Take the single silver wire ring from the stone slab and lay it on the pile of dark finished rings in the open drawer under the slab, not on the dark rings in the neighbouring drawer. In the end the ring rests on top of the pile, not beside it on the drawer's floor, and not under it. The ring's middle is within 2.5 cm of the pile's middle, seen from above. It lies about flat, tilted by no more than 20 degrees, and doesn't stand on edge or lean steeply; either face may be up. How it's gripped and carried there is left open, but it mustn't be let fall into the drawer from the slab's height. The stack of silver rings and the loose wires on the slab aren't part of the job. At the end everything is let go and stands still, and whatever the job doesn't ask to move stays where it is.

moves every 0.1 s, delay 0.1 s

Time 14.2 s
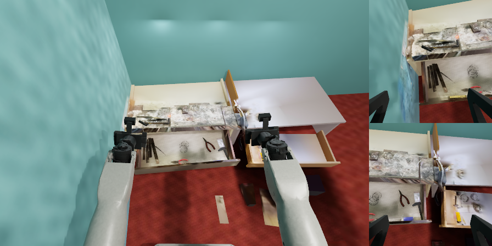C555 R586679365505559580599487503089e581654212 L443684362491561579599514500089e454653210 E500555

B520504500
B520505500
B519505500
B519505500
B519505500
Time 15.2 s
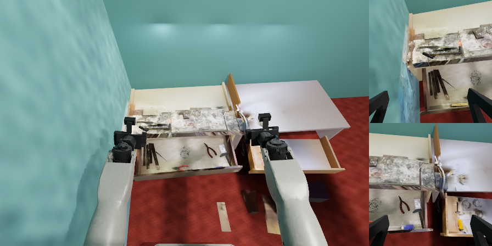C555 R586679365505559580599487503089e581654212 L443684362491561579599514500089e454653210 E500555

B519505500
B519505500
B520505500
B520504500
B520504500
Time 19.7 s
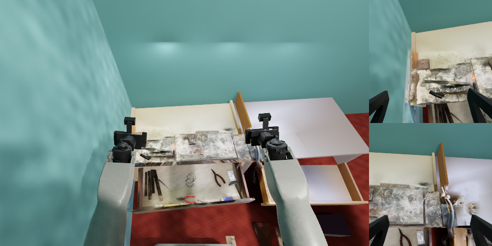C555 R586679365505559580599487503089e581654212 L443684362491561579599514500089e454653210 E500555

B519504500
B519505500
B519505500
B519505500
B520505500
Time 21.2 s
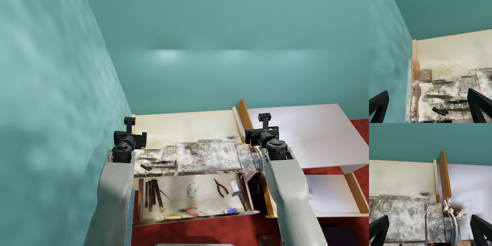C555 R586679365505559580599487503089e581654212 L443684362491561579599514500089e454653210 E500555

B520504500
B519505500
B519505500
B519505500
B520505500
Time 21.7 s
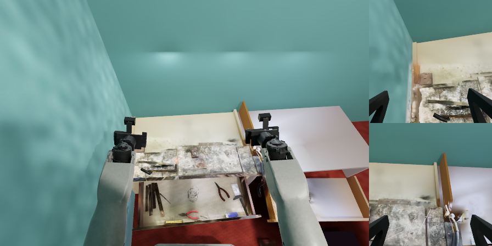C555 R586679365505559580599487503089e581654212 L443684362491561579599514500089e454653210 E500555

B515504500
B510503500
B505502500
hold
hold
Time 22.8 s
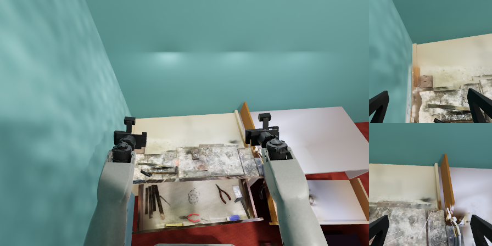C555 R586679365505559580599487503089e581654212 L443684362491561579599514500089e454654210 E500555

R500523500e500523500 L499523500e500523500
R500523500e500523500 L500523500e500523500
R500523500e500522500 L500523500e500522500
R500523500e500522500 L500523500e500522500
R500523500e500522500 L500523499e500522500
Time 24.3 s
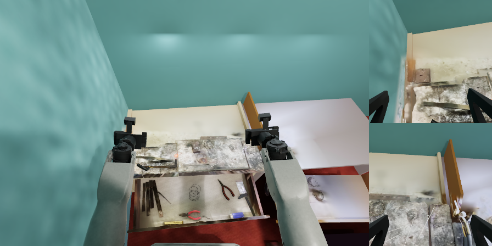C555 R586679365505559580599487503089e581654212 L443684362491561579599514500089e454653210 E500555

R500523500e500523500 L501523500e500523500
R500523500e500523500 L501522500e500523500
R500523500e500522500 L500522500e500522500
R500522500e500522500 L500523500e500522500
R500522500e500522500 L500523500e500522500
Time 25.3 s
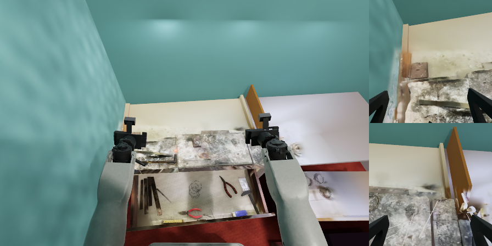C555 R586679365505559580599487503089e581654212 L443684362491561579599514500089e454654210 E500555

R500522500e500523500 L500522500e500523500
R500523500e500523500 L500522500e500523500
R500523500e500523500 L500523500e500523500
R500517500e500516500 L500517500e500516500
R500511500e500510500 L500511500e500510500
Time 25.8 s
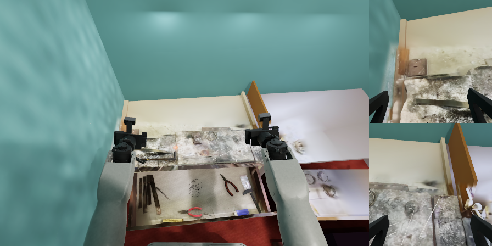C555 R586679365505559580599487503089e581653212 L443684362491561579599514500089e454653210 E500555

R500506500e500506500 L500505500e500506500
R500504500e500505500 L500504500e500505500
R500504500e500506500 L500504500e500506500
R500505500e500507500 L500504500e500507500
R500505500e500507500 L500505500e500507500
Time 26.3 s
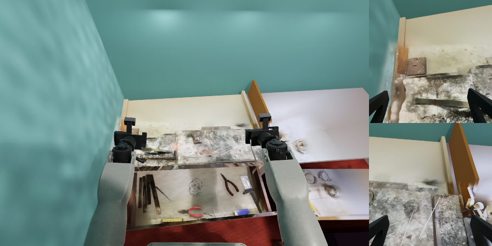C555 R586680365505559580599487503089e581653212 L443685362491561579599514500089e454653210 E500555

R500505500e500505500 L500504500e500505500
R500504500e500506500 L500504500e500506500
R500504500e500506500 L500505500e500506500
R500505500e500506500 L500505500e500506500
R500505500e500505500 L500504499e500505500
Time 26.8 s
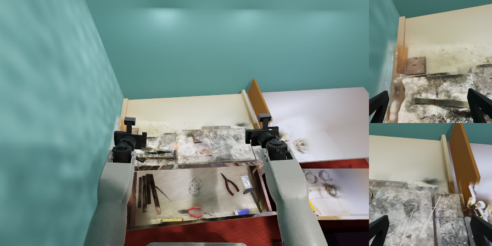C555 R586680365505559580599487503089e581654212 L443685362491561579599514500089e454654210 E500555

R500504500e500505500 L500504499e500505500
R500504500e500506500 L500504500e500506500
R500504500e500507500 L500504500e500507501
R500505500e500507500 L500505500e500507500
R500505500e500505500 L501505500e500505500
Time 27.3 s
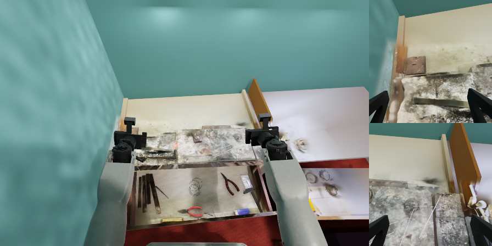C555 R586680365505559580599487503089e581654212 L443685362491561579599514500089e454654210 E500555

R500504500e500505500 L501504500e500505500
R499504500e500506500 L500504500e500506500
R500504500e500506500 L500503500e500506500
R500503500e500505500 L500503500e500505500
R500502500e500503500 Le500503500
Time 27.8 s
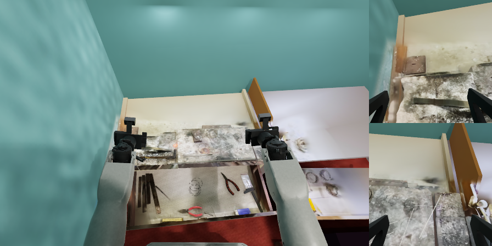C555 R586680365505559580599487503089e581653212 L443685362491561579599514500089e454653210 E500555

Re500502500 Le500502500
Re500501500 Le500501500
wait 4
R497504500496500500460
R494507499492500501460
R488509501487500502461
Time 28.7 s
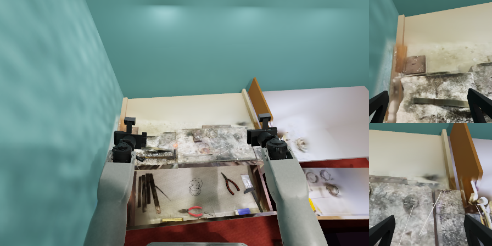C555 R586681364506566575599488503047e582653215 L443684362491561579599514500089e454653210 E500555

R483511501483500502481
R482520496482499503500
R485507503486500502500
R490506500480500500500e646454563 Le500503500
R495506500471501499500e651441589 L501497501e499507500
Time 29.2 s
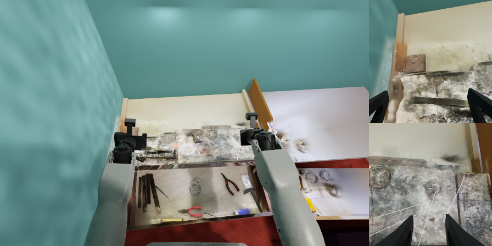C555 R574690363499578562600496507035e587651224 L443686362491561579599514500089e454653210 E500555

R491512499462501499500e641427612
R487521491453501499500e625414628 L500503500e500507500
R490532484444502498500e608405640 L500498500e499510500
R483546479445503495500e585406641 L500498500e499512500
R475554476447504492500e563407642 Le499513500
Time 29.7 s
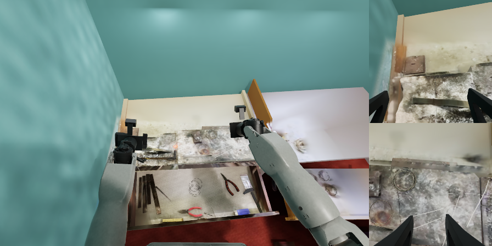C555 R558688369490586550599504513035e606644242 L443687362491561579599513500089e454654210 E500555

R465559474449505490500e539410641 L500502500e499513500
R457559474452507488500e515410639 L500506500
R451556475455508487500e493414630 L499503500
R445555478460508485500e472422622 L500498500
R449553483466509484500e463429611 L500497500
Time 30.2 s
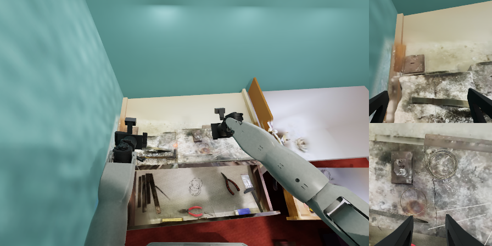C555 R537697365485595528598511516035e607632263 L444685362492561579599513500089e454654210 E500555

R451551487473510484500e455437598
R456545491479509485500e454444586
R464538496485508486500e455451573
R479530503490508487500e462457560
R492523508494507489500e470465546
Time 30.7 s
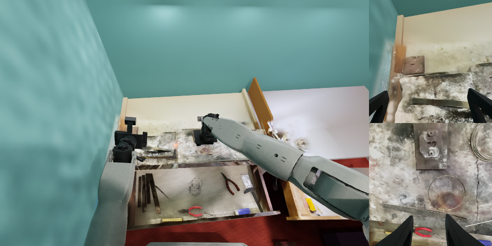C555 R522709359491599511599507512035e600623279 L444684362492561579599513500089e454654210 E500555

R499514512497505492500e479473533
R502506514500503495500e487482521
R501498512
R501498506
hold
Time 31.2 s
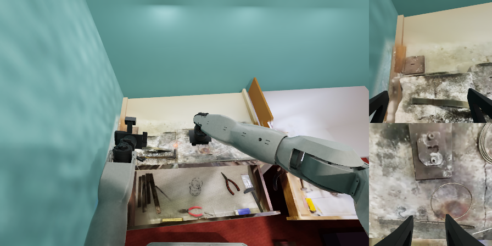C555 R521711363499600509600500508035e594615289 L444684362492561579599513500089e454654210 E500555

R501504498
R501504498
R501503498
R501502499
hold
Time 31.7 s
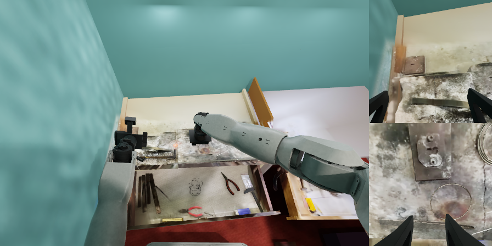C555 R521712363499600509600500507035e594615289 L444684362492561579599513500089e454654210 E500555

hold
hold
hold
R499506500
R499511499500501501500
R500515498
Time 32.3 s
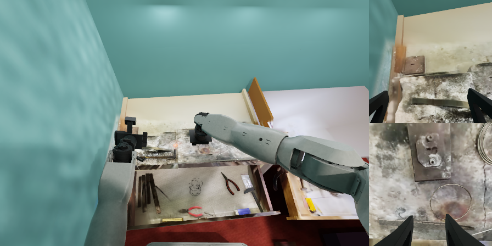C555 R522714363498600509600501506035e593616289 L444684362492561579599513500089e454654210 E500555

R500517498
R499516498
R497513499
R498511500
R499510500
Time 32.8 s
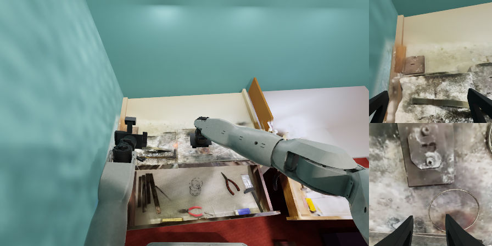C555 R522720362498600509600502506035e591618288 L444684362492561579599513500089e454654210 E500555

R499509500
R500509500
R499508500
R499507500
R499507500
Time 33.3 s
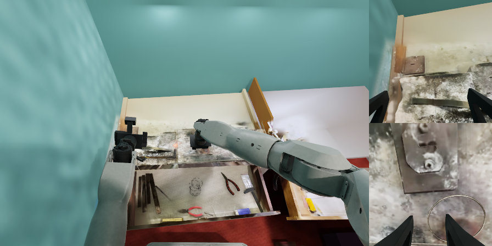C555 R522723362498600508600501506035e589618288 L444684362492561579599513500089e454654210 E500555

R499507500
R499506500
R501504500
R501503500
R501502500
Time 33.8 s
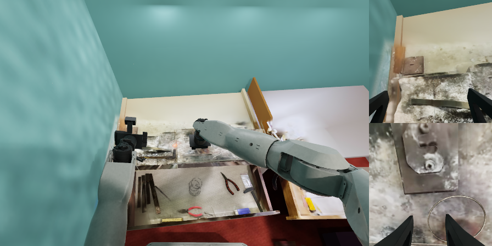C555 R521723362498600508600501506035e588618288 L444684362492561579599513500089e454654210 E500555

R500503499
R500504499
R500504499
R500504499
R500504499500500499470
R500505499500500499470
R504505499500500498483
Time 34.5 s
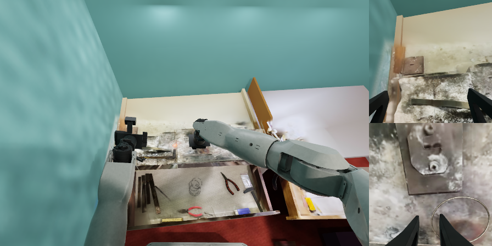C555 R519723362497600508600503506002e588618288 L444684362492561579599513500089e454654210 E500555

R505504499
R504504499
R504504499
R504504499
R503500502
R503495506
R502486507
R501479506
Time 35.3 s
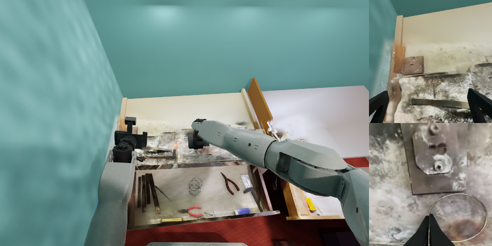C555 R521723362500600508600500506001e588618288 L444684362492561579599513500089e454654210 E500555

R500475506
R497474505
R497483504
R497495502
R497501501
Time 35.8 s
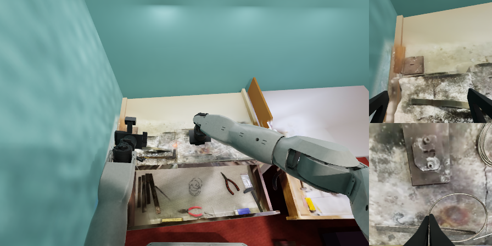C555 R521714364499600509600500506001e592616289 L444684362492561579599513500089e454654210 E500555

R497502501
R500500500
R500500500500500500500
hold
R498500501
R497500500
R497499500
R497499500
R498499501
R498499501
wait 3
R498499492504500501500
R497497484508500501500
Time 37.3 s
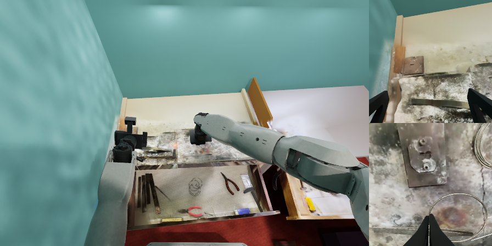C555 R520712363499599513600501505001e596617287 L444684362492561579599513500089e454654210 E500555

R496495468513499501500
R498497456516499501500
R495499441515496502500
R493500434514493502500
R491502433512491502500
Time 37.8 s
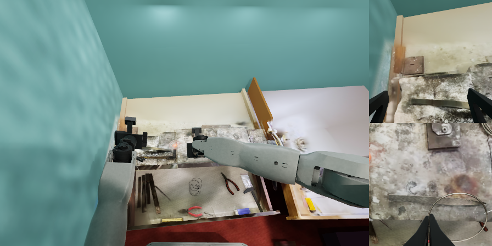C555 R517709343496593538599500511001e609620279 L444684362492561579599513500089e454654210 E500555

R491503434510491503500
R491515439509491502500e516525460
R492526444509491502500e509532453
R494551456505494501500e494537453
R494569462499496500500e481537459
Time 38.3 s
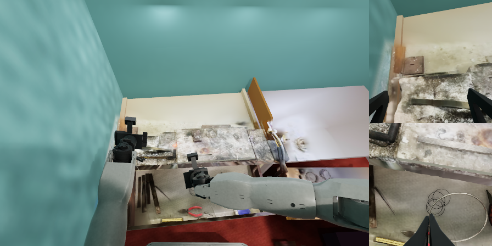C555 R512719318486585551597501526001e613630264 L444684362492561579599513500089e454654210 E500555

R499580479496499498500e470534467
R497576493496500499500
R494567506
R495561516499501499500e454521489
R497553517e454519489
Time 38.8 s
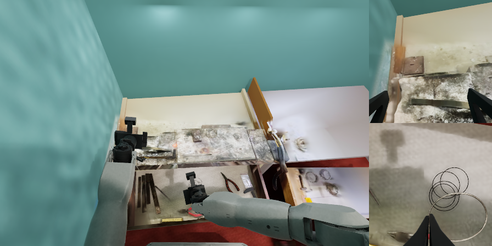C555 R512751318487587548597500526001e600640254 L444684362492561579599513500089e454654210 E500555

R496549510
R496541503
R495530507
R497517508
R497509506
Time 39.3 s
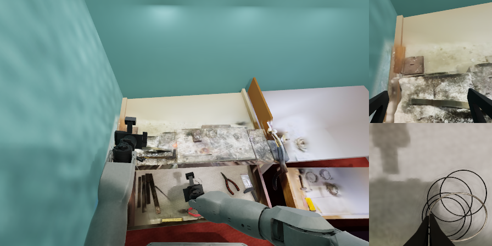C555 R512769321488588546597500525001e584645252 L444684362492561579599513500089e454654210 E500555

R497503503
R500502503
R500501502
R501501502
R501501502
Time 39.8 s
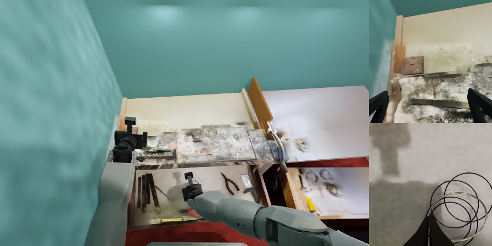C555 R511769322488588546597500526001e581645252 L444684362492561579599513500089e454654210 E500555

R500501502
hold
hold
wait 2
R500501500500500500521
R500501500500500500521
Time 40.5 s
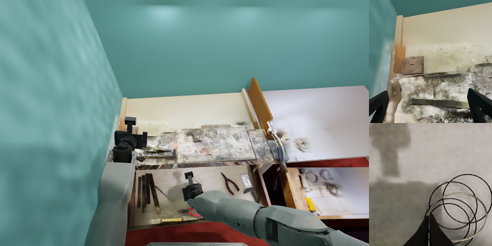C555 R511769322488588546597500526014e581645252 L444684362492561579599513500089e454654210 E500555

R500501500500500500513
hold
hold
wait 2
R500496499
R500491498
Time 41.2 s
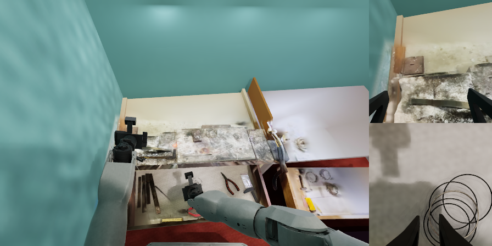C555 R510768322487588546597500526021e584644252 L444684362492561579599513500089e454654210 E500555

R501482493
R504475489
R505469483
R505466479
R504470478e532500485
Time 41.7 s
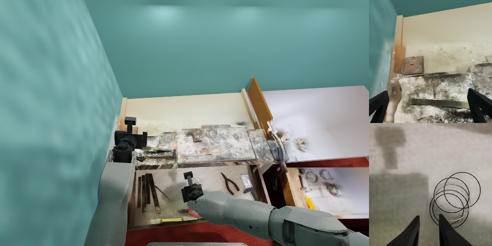C555 R510754317488587547597500526021e594643251 L444684362492561579599513500089e454654210 E500555

R503475480e525501483
R503485480
R502491481
R502496490
R502500496
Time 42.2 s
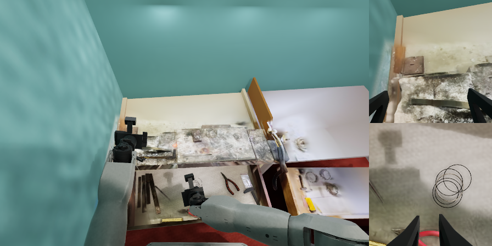C555 R511744311487587547597501526021e603643247 L444684362492561579599513500089e454654210 E500555

R501502498
R501502498
R501502499
R501502499
hold
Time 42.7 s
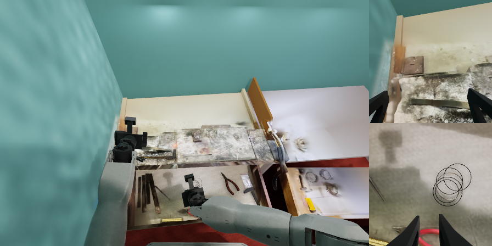C555 R511744311487587547597501526021e603642247 L444684362492561579599513500089e454654210 E500555

hold
hold
hold
hold
hold
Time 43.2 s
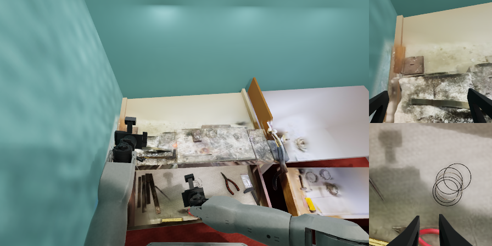C555 R511745311487587547597500526021e603642247 L444684362492561579599513500089e454654210 E500555

hold
hold
hold
hold
hold
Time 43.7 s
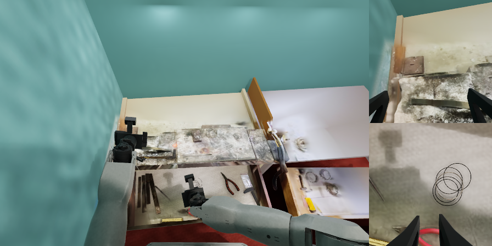C555 R511745311487587547597500526021e603642247 L444684362492561579599513500089e454654210 E500555

done
